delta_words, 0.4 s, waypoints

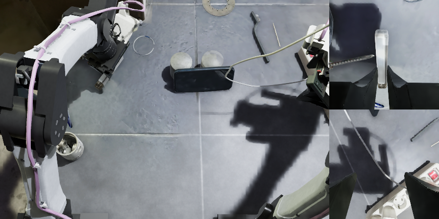R 320 712 325, -64 72 27, 39 0 92, 86. L -155 829 405, 10 98 18, 86 0 -52, 15. Camera 848, 0 94 34, 100 0 0

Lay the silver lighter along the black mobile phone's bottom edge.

R right 0 tipaway 0 open 1 L right 14 up 80 near 1 tipaway 1 cw 8 close 15
